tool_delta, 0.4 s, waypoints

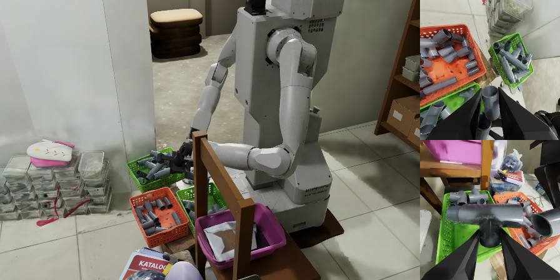R -81 1230 1478, -1 46 -89, -98 -16 -7, 38. L -184 1168 1452, -44 82 36, -4 -41 91, 30. Base. Camera 1411, 0 56 83, 100 0 0

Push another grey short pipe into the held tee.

R500500500500500500462 L492497497500500500470 B500500500
